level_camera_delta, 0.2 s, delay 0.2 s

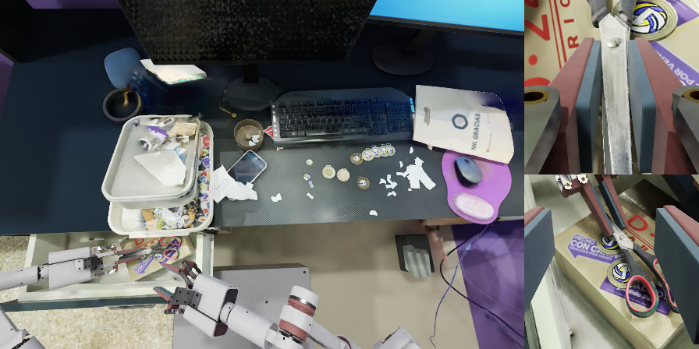R -201 607 -83, -80 55 23, 28 1 96, 43. L -339 761 -39, 82 54 19, 22 0 -98, 11. Camera 704, 3 97 25, 100 -3 0

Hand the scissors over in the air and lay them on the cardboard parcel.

R500500500500500500502 L502505500499502500489
